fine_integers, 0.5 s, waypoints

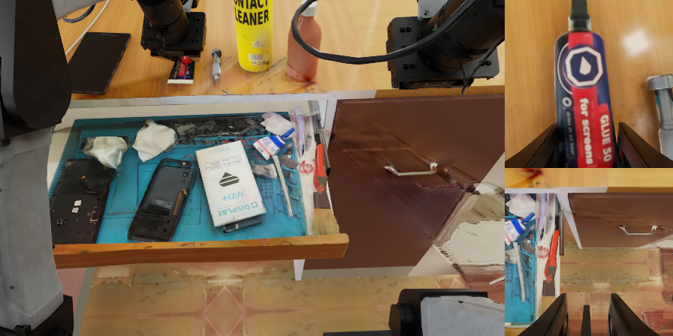R 273 -225 248, 53 0 -85, 0 -100 0, 28. L 508 89 130, 46 -4 -89, -10 -99 -1, 39. Camera -92 -30 545, 62 0 -79, -3 -100 -2
27335,-22517,24835,30179,32,8574,2832,50761,8912,12990,30314,-1591,7391,3902

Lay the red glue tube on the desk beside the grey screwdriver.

27354,-22517,24847,30180,44,8577,2828,51226,8409,12569,30354,-1645,7796,0
